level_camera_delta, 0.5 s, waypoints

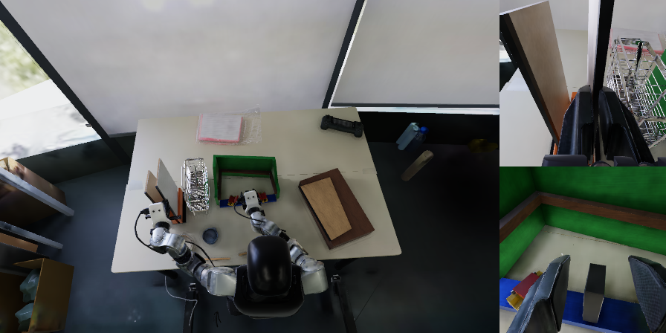R -31 1094 480, -25 31 92, 96 -2 27, 45. L -334 955 386, -13 27 95, 99 -2 14, 6. Camera 1175, -2 87 49, 100 2 0

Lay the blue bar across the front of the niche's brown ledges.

R490507503502507501501 L496501495501499503494
